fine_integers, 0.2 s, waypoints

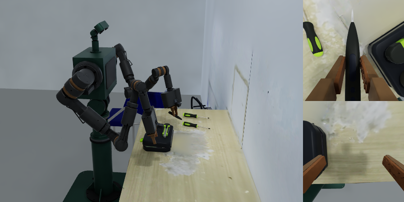R 390 -372 136, 25 0 -97, 0 -100 0, 71. L 478 6 117, 24 -16 -96, -57 -82 0, 17. Camera 519 -1773 848, -10 93 -34, 99 11 0
38952,-37177,13574,-31147,77,-4004,7149,47845,567,11676,28897,-9013,4235,1723

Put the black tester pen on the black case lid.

38925,-36852,13553,-31093,76,-4078,7195,43999,-4794,11676,26216,-13196,3943,0
